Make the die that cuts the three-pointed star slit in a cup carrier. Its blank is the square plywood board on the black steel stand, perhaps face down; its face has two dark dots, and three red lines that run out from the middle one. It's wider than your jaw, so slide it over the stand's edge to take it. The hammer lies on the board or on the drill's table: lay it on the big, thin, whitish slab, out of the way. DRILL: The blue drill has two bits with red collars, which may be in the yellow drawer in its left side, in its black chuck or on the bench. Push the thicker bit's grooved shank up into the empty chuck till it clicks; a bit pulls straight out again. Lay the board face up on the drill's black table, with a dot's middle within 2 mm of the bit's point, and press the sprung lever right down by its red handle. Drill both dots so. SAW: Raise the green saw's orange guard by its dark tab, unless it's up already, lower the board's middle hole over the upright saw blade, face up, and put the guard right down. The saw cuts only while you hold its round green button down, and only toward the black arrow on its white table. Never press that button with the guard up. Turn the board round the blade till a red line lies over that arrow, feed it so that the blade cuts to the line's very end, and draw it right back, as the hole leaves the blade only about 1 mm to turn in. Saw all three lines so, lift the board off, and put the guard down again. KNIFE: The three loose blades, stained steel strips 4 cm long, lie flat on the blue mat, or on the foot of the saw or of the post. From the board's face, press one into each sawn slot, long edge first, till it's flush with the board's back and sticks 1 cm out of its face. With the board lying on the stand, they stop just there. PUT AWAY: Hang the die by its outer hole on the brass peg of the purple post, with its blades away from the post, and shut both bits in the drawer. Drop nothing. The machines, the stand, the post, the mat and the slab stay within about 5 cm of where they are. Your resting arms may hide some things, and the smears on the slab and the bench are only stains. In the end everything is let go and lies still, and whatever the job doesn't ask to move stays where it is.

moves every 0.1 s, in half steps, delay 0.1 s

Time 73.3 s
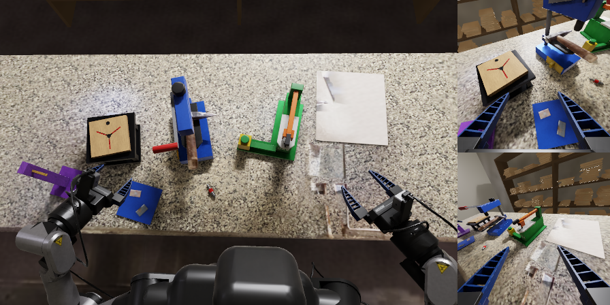C573 R583720296446518582584522550102e610712174 L403734302534559574591501458102e390728197

R400444566520484538500e521550574
R395444560518482539500e520546581
R388442553514480539500e516542589
R386446549509478535500e513536595
R383446543507478533500e511528599
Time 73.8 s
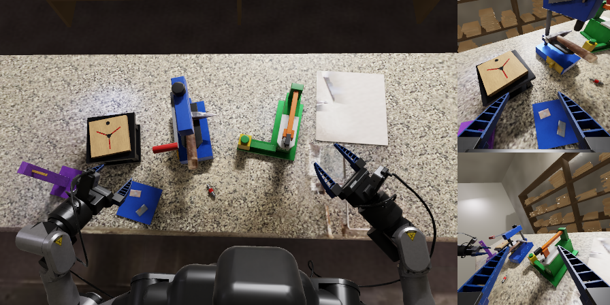C573 R560707310435489575566539564102e614722191 L403734302534559574591501458102e390728197

R381452537503478530500e507518602
R378464529496478524500e503510602
R378472523494478519500e501502600
R377480517491478513500e497494601
R381494511489480507500e495484597
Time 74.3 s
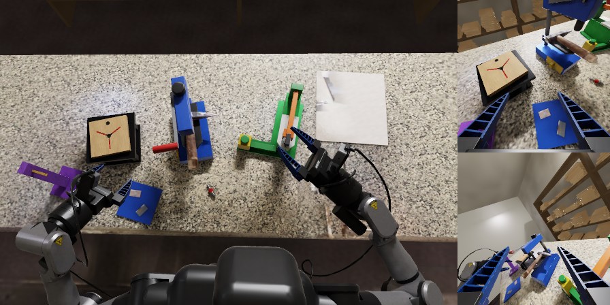C573 R530698318427474563543554572102e615726216 L403734302534559574591501458102e390728197

R384504507488484503500e492476591
R390520502486484495500e490470587
R397530495485486489500e489464581
R411538498487490485500e487462574
R421548495486492483500e486460566
